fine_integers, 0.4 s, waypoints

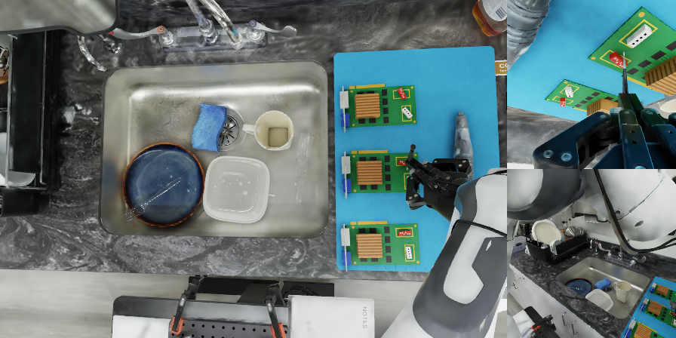R 517 -389 72, 53 38 -76, -58 81 0, 4. Camera 444 -185 865, 8 13 -99, 2 -99 -13
51716,-38854,7229,-7535,23366,2768,433

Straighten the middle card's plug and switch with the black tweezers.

51852,-38901,7120,-7635,23420,2841,0
